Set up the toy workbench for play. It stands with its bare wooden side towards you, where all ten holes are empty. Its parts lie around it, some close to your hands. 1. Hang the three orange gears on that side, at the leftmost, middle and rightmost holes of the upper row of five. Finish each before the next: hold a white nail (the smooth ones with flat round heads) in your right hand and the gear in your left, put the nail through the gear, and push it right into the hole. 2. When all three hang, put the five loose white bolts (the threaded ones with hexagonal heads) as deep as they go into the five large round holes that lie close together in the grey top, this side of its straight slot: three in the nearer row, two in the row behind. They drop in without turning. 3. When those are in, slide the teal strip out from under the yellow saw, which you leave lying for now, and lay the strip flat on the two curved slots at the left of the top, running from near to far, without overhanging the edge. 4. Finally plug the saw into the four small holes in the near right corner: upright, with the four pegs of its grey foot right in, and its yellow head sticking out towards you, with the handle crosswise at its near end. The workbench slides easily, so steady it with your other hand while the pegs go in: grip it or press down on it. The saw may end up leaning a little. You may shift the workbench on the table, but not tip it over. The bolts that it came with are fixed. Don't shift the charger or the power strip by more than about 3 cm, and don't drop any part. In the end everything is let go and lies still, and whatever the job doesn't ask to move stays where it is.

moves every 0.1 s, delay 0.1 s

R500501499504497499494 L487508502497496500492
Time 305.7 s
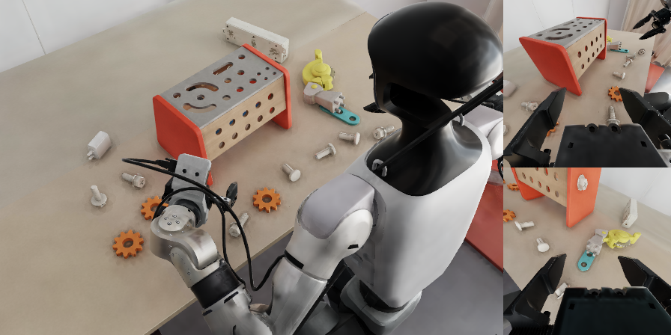C551 R561674444418551526519482596081e621658391 L483665380527538589595504469081e502658308

R499501497508493498494 L475517504493492500492
R499503496510491497500 L465523505490489500495
R499502497507493497500 L473519503492492499500
R500502497508493497494 L472520503492491499500
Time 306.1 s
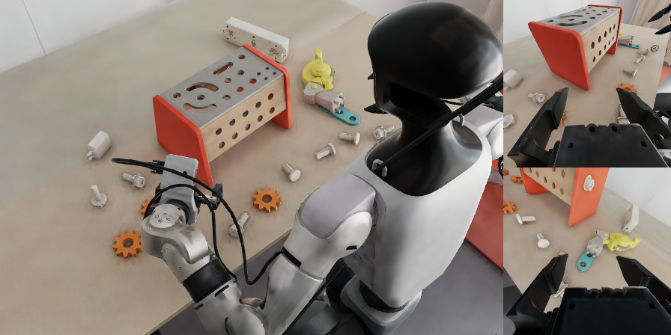C551 R561675444417550524511472595075e622658391 L475670381519544587598501478073e499657311

R500503497509492497494 L469522504491490499500
R500503496511490497500 L463524505490489500500
R500502497507493497500 L472520502492492500500
R499502497508493498493 L472520501491491500500
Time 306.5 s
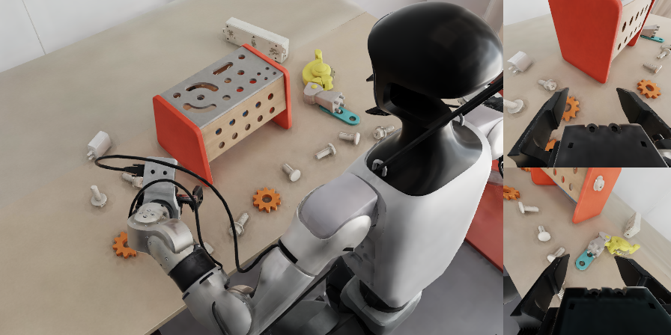C551 R561675443417551522501462592070e622658390 L465678383511552585599498489073e495657316

R499502496508492497493 L469520503491491501500
R499502496510490497500 L463523504490489501500
R499502497508492497500 L472520501491491500500
R499502497511490496495 L485511499495495500500
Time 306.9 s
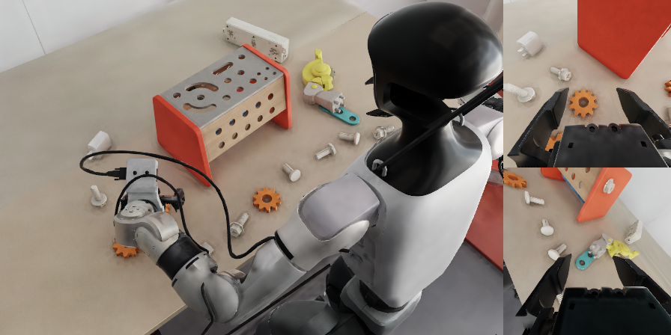C551 R561676441416551519492453588064e621658391 L455685384502560580600497500073e491656321

R499503495514487495495 L495503499
R499503494516484494492 L497498500
R499503494517484494494 L497497501
R499503494517484494493 L497497501
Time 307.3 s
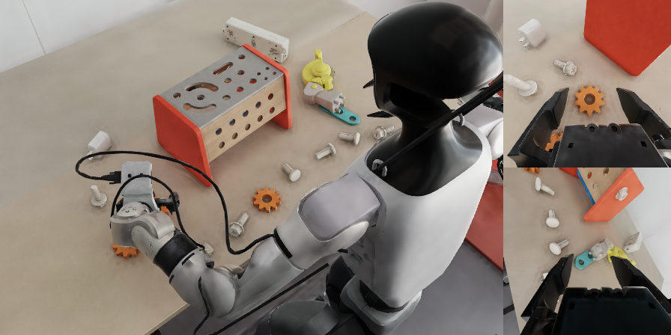C551 R560677440416553515475440576055e621658392 L454686384502562579600496501073e491656322

R499504493517483494495 L497497501
R499504493516483493494 L498496502
R499504493516483493500 L498496502
R500504494516483493500 L498496502
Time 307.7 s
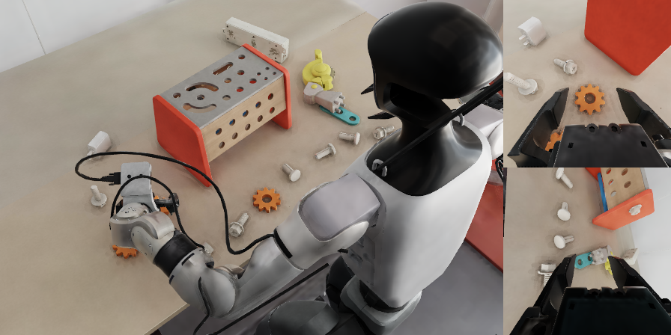C551 R559678437418556509458429556048e620657395 L454686384502562579600495501073e491656322

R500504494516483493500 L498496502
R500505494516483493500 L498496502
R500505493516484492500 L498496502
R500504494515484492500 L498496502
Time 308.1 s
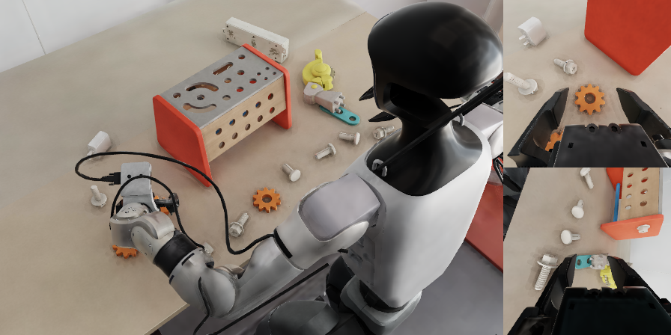C551 R559679435421561505443424531048e618656398 L454686384502562579600496501073e491656323

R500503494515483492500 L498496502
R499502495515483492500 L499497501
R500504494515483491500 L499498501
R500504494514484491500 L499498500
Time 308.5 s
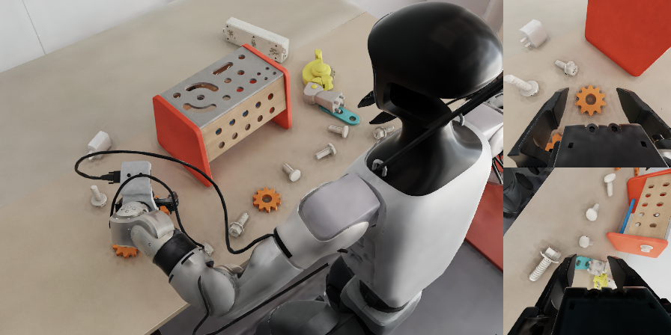C551 R559681433427568501432427505048e617655401 L454686384501561579600496501073e491656323

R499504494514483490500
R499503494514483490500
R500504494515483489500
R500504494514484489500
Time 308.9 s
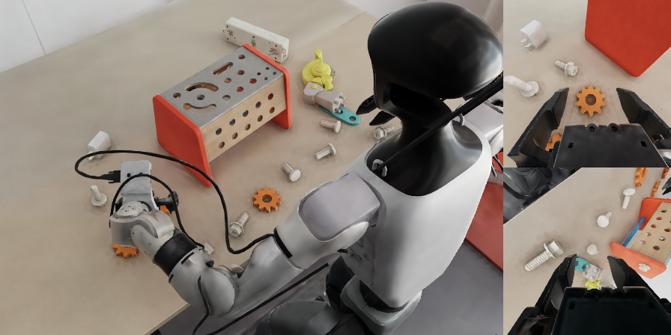C551 R558682431435576500426436479048e616654404 L454686384501561579600497501073e490656323

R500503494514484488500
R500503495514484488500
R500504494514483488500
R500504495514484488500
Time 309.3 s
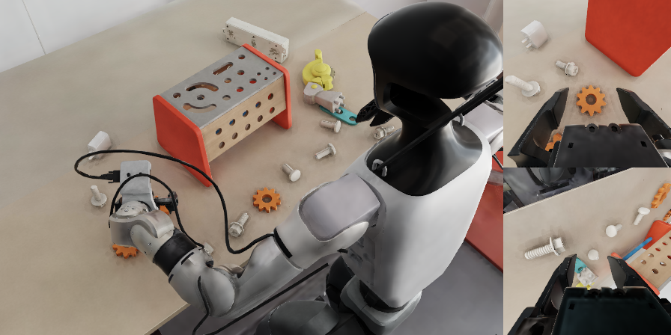C551 R558683428445584502425452455048e614653407 L453686384501562579600497501073e490656323

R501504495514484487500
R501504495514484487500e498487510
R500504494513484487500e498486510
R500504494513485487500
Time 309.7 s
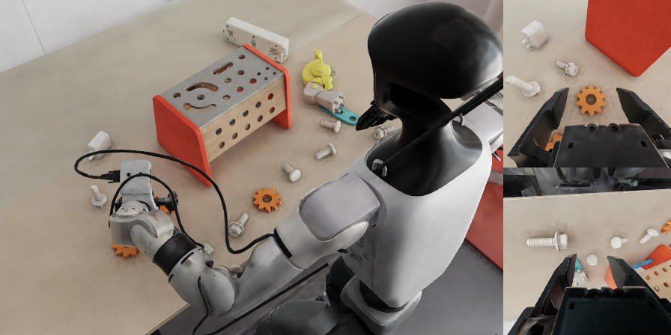C551 R559685427456590507429470436048e613650409 L453686384501562579600497501073e490656323

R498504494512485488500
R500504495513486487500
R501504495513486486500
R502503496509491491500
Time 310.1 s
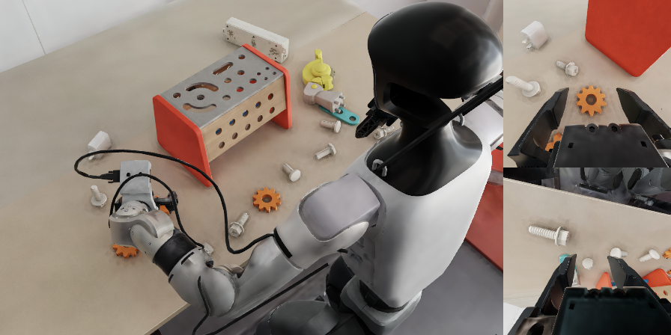C551 R558686425469594515441494419048e611647413 L453685384501561579600497501073e490656323

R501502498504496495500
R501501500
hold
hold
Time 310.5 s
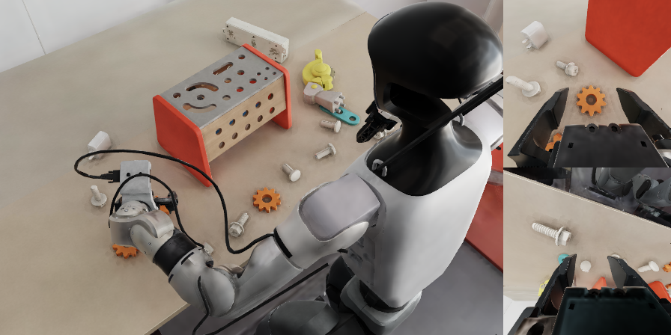C551 R558687424472595517445499417048e609646414 L453685384501561579600497501073e490656323

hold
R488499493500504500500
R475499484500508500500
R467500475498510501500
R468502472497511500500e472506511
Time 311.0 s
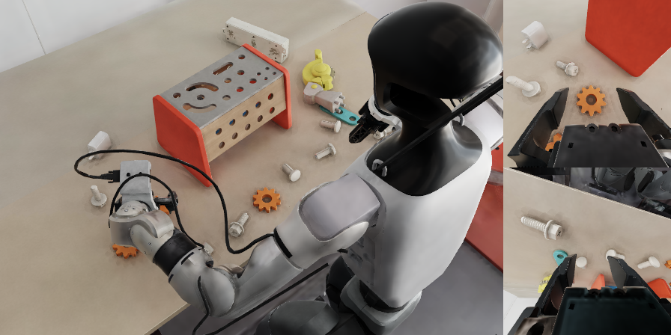C551 R553686422473594521440500420048e606647416 L453685384501561579600497501073e490656323

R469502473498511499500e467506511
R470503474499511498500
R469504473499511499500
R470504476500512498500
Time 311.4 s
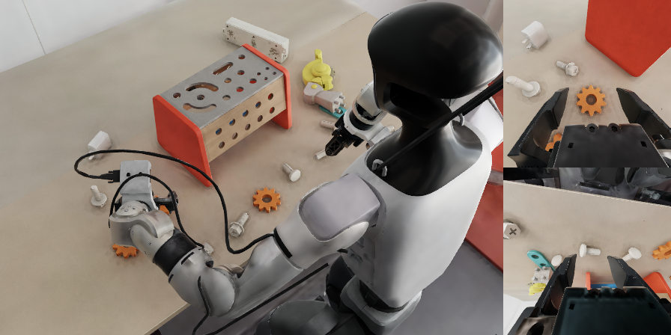C551 R541686412474594522431498427048e594649419 L453685384501561579600497501073e490656323

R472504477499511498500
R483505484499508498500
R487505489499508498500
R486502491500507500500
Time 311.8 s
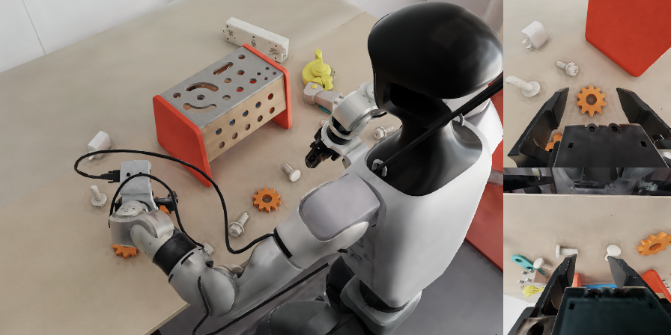C551 R532686405479595524424499435048e580645422 L453685384501561579600497501073e490656323

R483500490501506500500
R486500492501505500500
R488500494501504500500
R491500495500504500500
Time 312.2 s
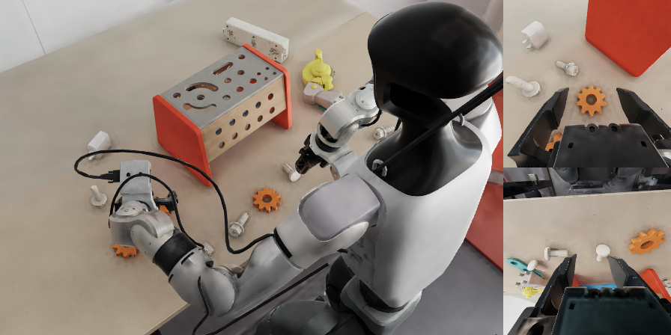C551 R527687401481595526420500440048e572643421 L453685384501561579600497501073e490656323

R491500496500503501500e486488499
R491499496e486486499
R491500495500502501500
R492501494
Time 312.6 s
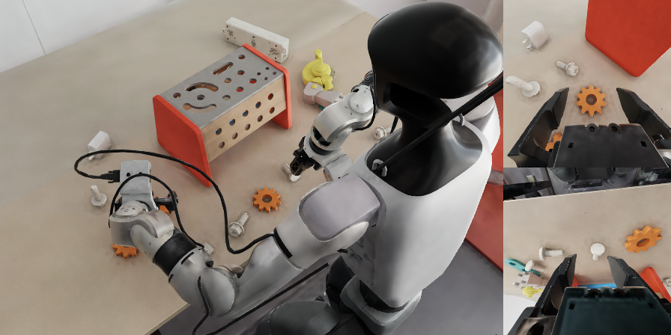C551 R525687400482595526418500442048e568640421 L453685384501561579600497501073e490656323

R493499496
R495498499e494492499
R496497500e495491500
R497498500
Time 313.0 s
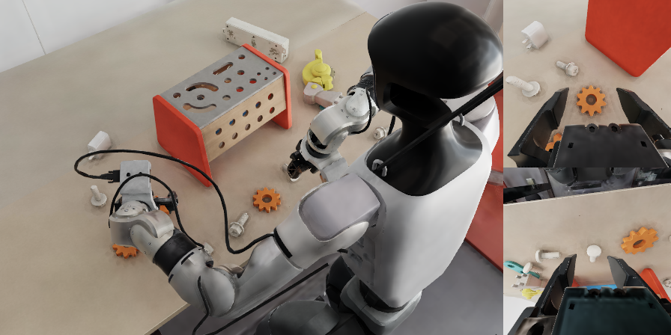C551 R524687399482595527418500443048e566640420 L453685384501561579600497501073e490656323

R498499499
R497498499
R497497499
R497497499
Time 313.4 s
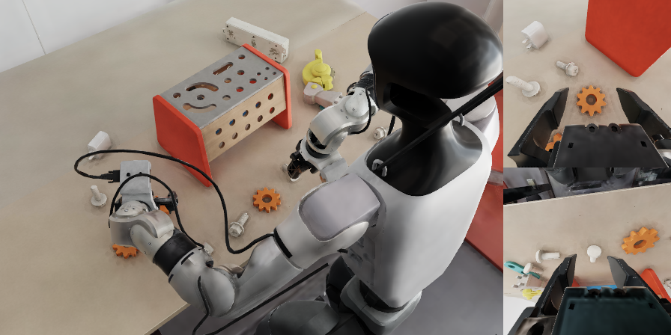C551 R524687399482595526417500444048e566639420 L453685384501561579600497501073e490656323

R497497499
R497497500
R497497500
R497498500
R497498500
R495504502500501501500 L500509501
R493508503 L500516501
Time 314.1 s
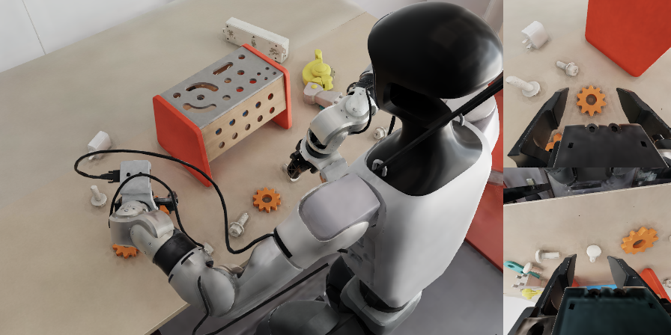C551 R524687399482595526418500443048e566639420 L453686384501561579600497501073e491656323

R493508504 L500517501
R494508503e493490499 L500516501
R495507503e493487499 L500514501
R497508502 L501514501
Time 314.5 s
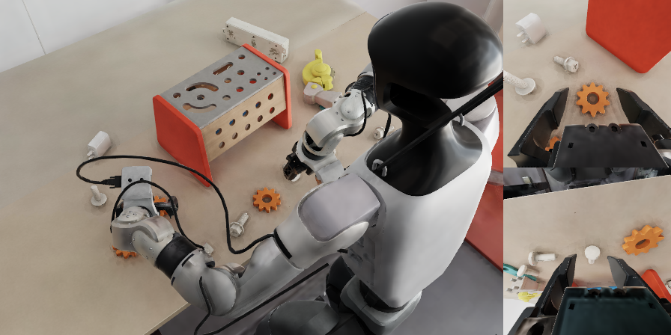C551 R522690401481594527417500444048e565638420 L453691384501561579600497501073e491658324

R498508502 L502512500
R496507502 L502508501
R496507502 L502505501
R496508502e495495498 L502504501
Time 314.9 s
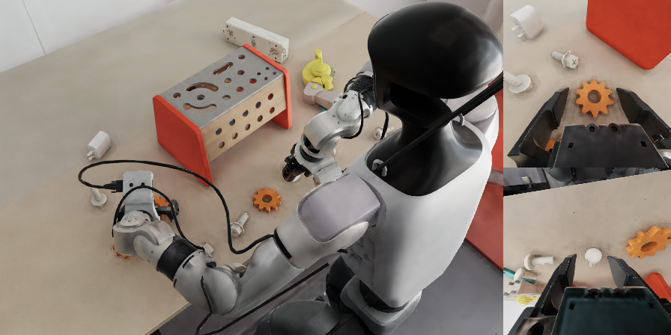C551 R522693401483595526417500445048e564636420 L453693384500561579600498501073e492658324

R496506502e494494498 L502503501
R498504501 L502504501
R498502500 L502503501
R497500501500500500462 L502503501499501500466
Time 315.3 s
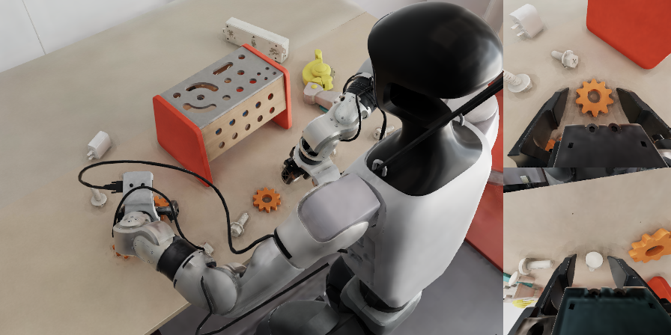C551 R522695402482595526417500444048e563636420 L453693384500561579600498501073e492658324

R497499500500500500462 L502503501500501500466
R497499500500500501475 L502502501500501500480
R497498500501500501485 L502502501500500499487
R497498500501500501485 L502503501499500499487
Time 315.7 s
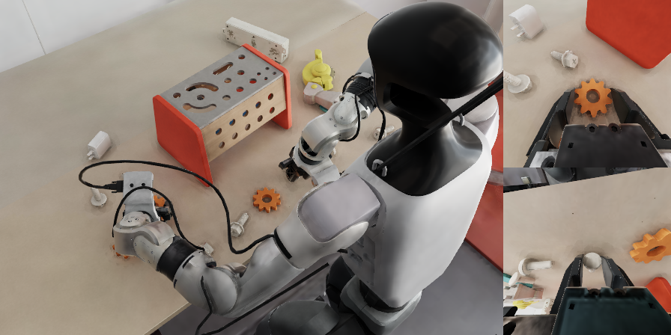C551 R522695402483595526417500445025e563636420 L453693384500561579600499501053e492659324

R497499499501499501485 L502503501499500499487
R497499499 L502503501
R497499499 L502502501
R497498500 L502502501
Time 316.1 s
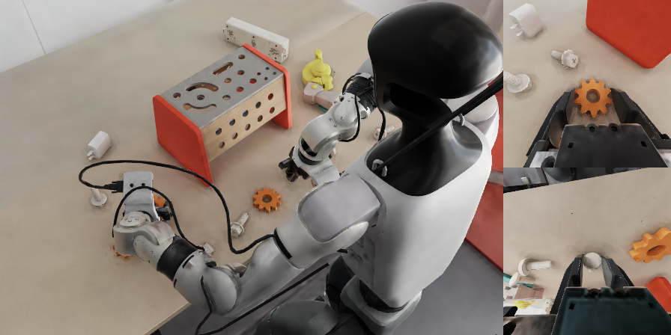C551 R521695402483595526416500445025e563636420 L453693384500562579600498501053e492659324

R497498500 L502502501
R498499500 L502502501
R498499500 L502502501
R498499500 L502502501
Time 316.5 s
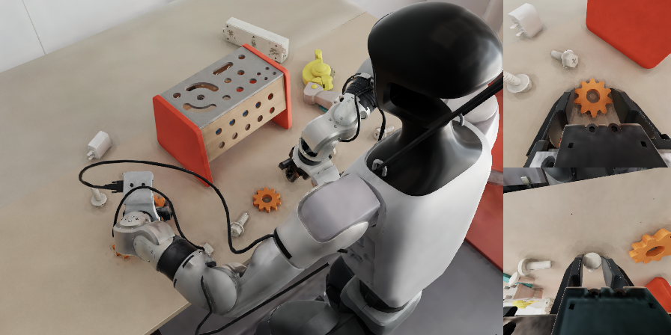C551 R521695402483595526417500444025e563635420 L453693384501562579600498501053e492659324

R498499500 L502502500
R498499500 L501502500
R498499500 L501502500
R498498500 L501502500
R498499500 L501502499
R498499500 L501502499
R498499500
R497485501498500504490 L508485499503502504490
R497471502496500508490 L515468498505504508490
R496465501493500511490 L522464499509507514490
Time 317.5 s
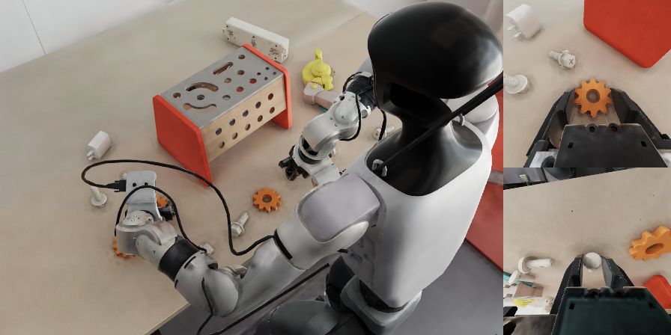C551 R521691403479594526417497445025e565634421 L456691383501562579600501499053e494659321

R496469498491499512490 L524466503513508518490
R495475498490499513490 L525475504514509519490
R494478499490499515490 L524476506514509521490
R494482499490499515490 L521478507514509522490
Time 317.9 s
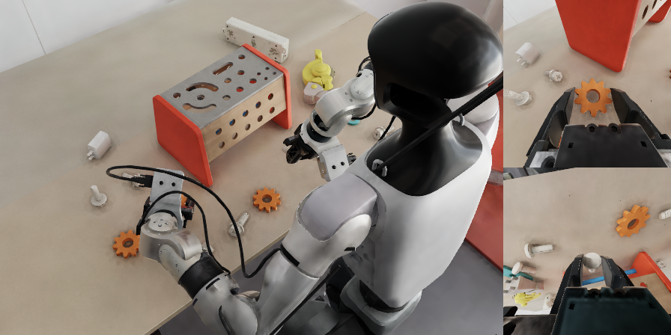C551 R520682404465592517418479446025e573630424 L465684383498551586597521490053e500661313

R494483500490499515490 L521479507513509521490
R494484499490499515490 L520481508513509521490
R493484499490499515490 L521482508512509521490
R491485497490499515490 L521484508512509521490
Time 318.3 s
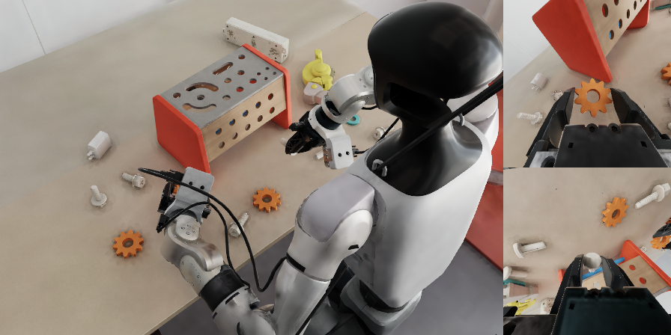C551 R518677404450586506424460450025e582630425 L472678386496537593588545486053e506663310

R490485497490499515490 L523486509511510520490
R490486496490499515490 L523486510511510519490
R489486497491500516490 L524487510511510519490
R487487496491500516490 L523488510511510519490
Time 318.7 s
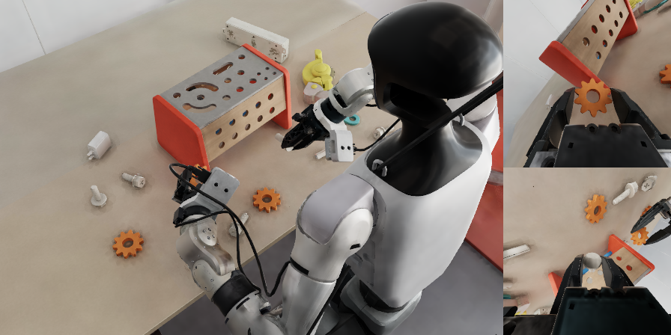C551 R515673403436577496432442455025e587631425 L479673389498524597573566485053e510665310

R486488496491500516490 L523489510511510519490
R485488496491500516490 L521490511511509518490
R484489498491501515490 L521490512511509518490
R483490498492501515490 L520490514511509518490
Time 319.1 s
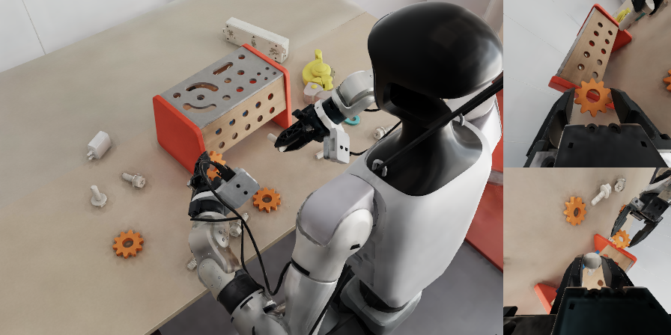C551 R511670400424564487444426463025e589634424 L485669393504511599554583488053e511667312

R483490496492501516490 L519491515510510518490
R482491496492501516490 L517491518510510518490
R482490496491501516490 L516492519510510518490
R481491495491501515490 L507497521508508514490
